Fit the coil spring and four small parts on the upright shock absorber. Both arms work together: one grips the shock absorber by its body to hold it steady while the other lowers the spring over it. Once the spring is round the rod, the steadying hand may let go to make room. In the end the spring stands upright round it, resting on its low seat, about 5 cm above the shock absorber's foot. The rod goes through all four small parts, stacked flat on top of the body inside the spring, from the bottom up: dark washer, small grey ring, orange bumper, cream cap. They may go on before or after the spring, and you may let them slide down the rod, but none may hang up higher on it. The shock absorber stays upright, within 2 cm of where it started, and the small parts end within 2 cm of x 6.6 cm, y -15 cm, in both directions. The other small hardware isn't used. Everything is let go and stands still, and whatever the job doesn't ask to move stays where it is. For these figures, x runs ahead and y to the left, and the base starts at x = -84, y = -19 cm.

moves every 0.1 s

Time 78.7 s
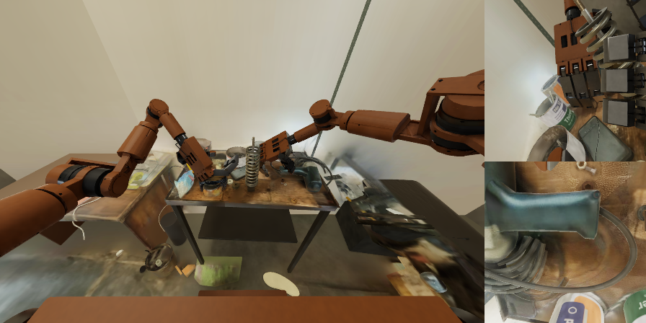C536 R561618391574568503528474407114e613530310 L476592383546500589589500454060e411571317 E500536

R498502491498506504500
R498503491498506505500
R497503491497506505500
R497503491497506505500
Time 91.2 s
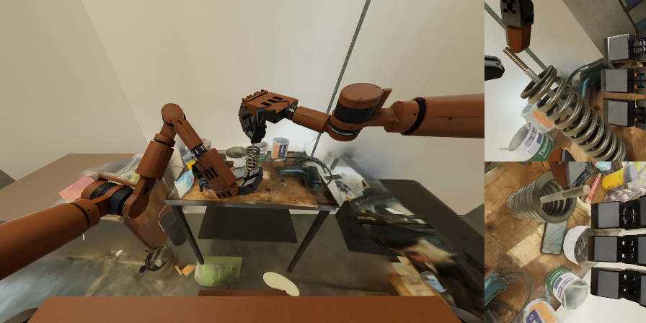C536 R516564374502600499483500402040e631514295 L499590360546500589589500454060e422586311 E500536

R500486500
R500473500
R509475495500499500500
R518483491
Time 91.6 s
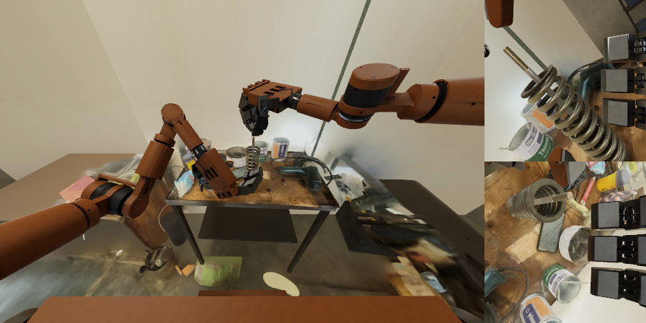C536 R518556373502600500484500401040e633511291 L499590360546500589589500454060e422586311 E500536

R530506488500497500500
R539525484500495500500
R543533483501495499500
R543533483501495499500
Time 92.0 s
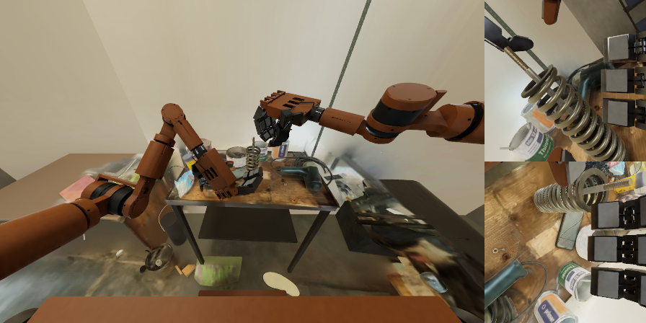C536 R534566366503600500490501400040e650520287 L499590360546500589589500454060e422586312 E500536

R542533483501495500500
R542533484500495500500
R540536484500495500500
R537540485501494499500
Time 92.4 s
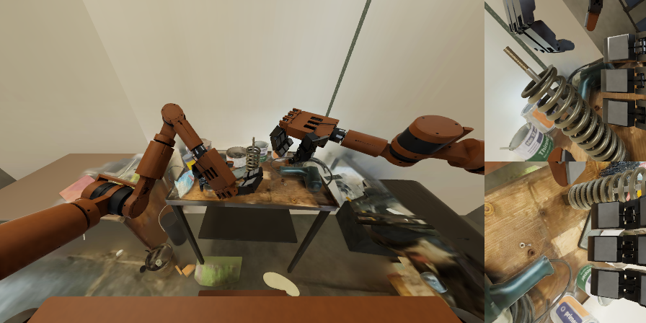C536 R550580359504600501499502400040e668539279 L499590360546500589589500454060e422586312 E500536

R532545486501494499500
R529548488500494499500
R525552489500493499500
R522554490500492499500
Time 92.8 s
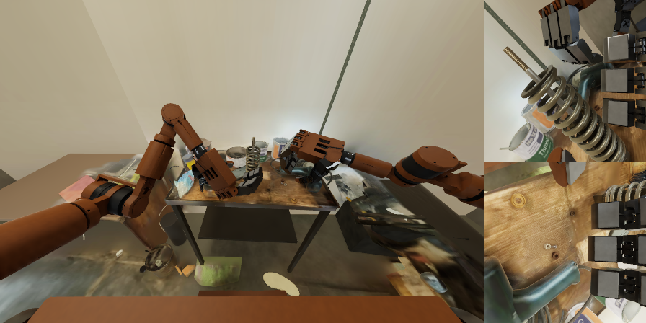C536 R561600354505600504510504401040e677564272 L499590360546500589589500454060e422586312 E500536

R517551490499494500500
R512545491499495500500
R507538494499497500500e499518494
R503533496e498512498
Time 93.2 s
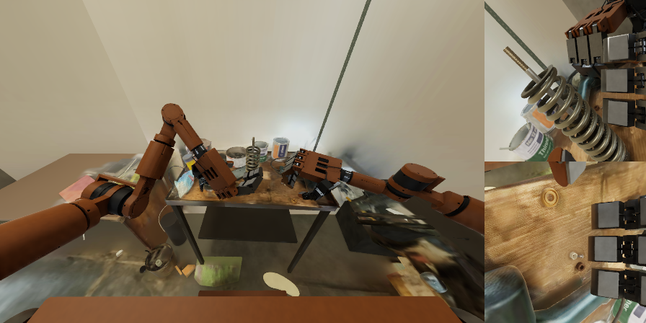C536 R566617352507600506515504401040e678577267 L499590360546500589589500454060e422586312 E500536

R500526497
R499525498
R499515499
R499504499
